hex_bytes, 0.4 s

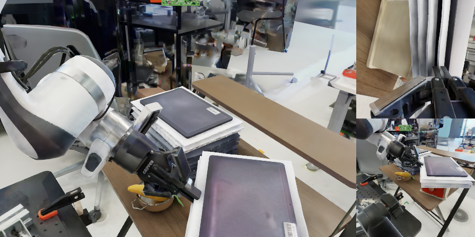R 29 417 415, 81 51 -28, 51 -86 -10, 7. Camera 572, 0 51 86, 100 0 0

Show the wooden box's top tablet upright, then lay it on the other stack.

74A70569B4A776D8B7FFF
